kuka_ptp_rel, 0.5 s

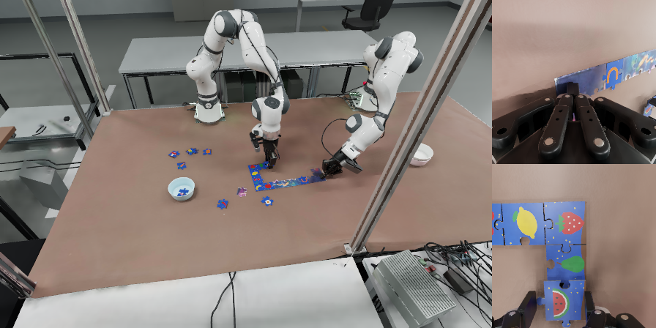R joints 55 29 -22 -127 24 153 98, 470 -237 22, 1 1 -100, -99 -11 -2, 53. L joints -20 56 -22 -87 -29 157 -6, 587 7 16, 1 -57 -82, 1 -82 57, 0. Camera 1492 -486 987, -73 9 -68, 12 99 0

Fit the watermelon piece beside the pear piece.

R: PTP_REL {A1 0.28, A2 0.20, A3 -0.11, A4 0.11, A5 -0.06, A6 0.19, A7 0.20}
R: GRIP(42.9)
L: GRIP(0.0)
